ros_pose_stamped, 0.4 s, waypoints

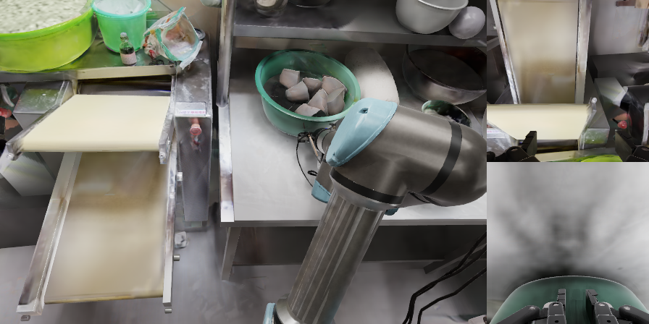R 693 -382 55, 73 -1 -69, 1 100 0, 26. L 375 365 435, 48 1 -88, -1 100 1, 87. Camera 1 -3 875, 57 -13 -81, -8 -99 11
right_pose: {position: {x: 0.6933, y: -0.3818, z: 0.0546}, orientation: {x: 0.003, y: 0.918, z: -0.002, w: 0.396}}
right_gripper: {position: 0.0259}
left_pose: {position: {x: 0.3747, y: 0.3652, z: 0.4352}, orientation: {x: -0.002, y: 0.969, z: 0.007, w: 0.247}}
left_gripper: {position: 0.0874}

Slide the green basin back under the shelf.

right_pose: {position: {x: 0.7129, y: -0.3816, z: 0.0604}, orientation: {x: 0.002, y: 0.917, z: -0.002, w: 0.398}}
right_gripper: {position: 0.0258}
left_gripper: {position: 0.0875}
